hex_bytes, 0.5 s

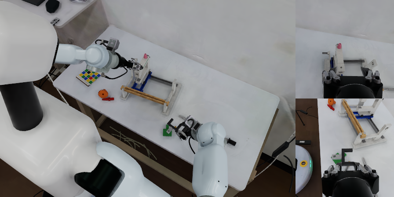R 126 1078 539, -32 80 51, 66 -20 72, 37. L -76 944 811, 46 76 47, 84 -20 -50, 75. Camera 1183, -2 84 55, 100 2 0

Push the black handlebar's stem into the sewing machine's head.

87F8736F65E86606B7FFF77A95449656F6FA79228A
